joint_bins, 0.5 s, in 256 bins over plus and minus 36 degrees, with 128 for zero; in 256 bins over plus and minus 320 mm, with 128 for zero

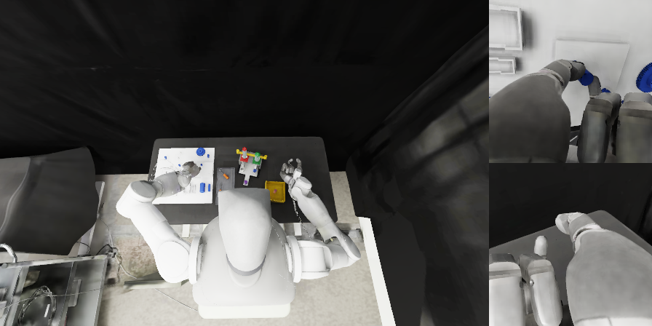R joints 13 -50 69 110 85 -22 31, 494 -290 198, 96 -28 4, -24 -73 65, 25, tips -40 -79 197, -38 -108 196, -19 -77 100, 0 -79 94, 19 -84 81. L joints 100 -45 -57 80 -128 -14 -16, 480 329 54, 33 36 -87, 78 -62 4, 11, tips -38 89 191, -38 108 194, -17 76 101, 2 78 95, 22 81 85. Camera 48 -4 1268, 37 0 -93, -1 -100 -1

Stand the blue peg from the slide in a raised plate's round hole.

128 128 128 128 128 128 128 72 128 128 128 128 128 128 128 128 128 128 128 128 128 128 128 128 128 127 129 127 130 124 72 127 126 129 127 129 129 128 128 128 128 128 128 128 128 128
